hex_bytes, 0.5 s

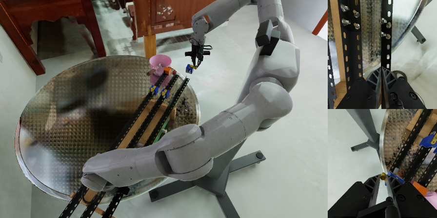R 196 723 905, 4 99 -11, -100 3 -2, 11. L -196 837 216, 3 100 5, 91 -1 -40, 2. Camera 940, 0 78 62, 100 0 0

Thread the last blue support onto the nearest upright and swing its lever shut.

59173A9F97B78687FDFFF800800800800800800FFF
